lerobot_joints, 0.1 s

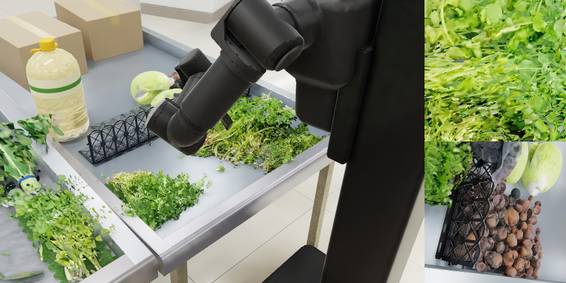R joints 26 -13 -31 -155 -3 71 42, 368 -332 246, 76 22 -61, 27 -96 -1, 108. L joints -33 24 -58 -107 -16 56 -63, 381 -38 89, 0 -50 -87, -100 1 0, 53. Camera -503 812 846, 61 -56 -56, -67 -74 0
{"right_j1.pos": 26.2, "right_j2.pos": -12.6, "right_j3.pos": -31.1, "right_j4.pos": -154.5, "right_j5.pos": -3.2, "right_j6.pos": 71.2, "right_j7.pos": 42.3, "right_grip.pos": 100, "left_j1.pos": -32.9, "left_j2.pos": 24.1, "left_j3.pos": -58.2, "left_j4.pos": -106.7, "left_j5.pos": -16.0, "left_j6.pos": 55.7, "left_j7.pos": -63.0, "left_grip.pos": 49}

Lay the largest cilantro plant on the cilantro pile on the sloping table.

{"right_j1.pos": 26.2, "right_j2.pos": -12.6, "right_j3.pos": -31.1, "right_j4.pos": -154.5, "right_j5.pos": -3.2, "right_j6.pos": 71.2, "right_j7.pos": 42.3, "right_grip.pos": 100, "left_j1.pos": -34.1, "left_j2.pos": 22.1, "left_j3.pos": -60.2, "left_j4.pos": -99.7, "left_j5.pos": -15.8, "left_j6.pos": 48.2, "left_j7.pos": -63.0, "left_grip.pos": 48}
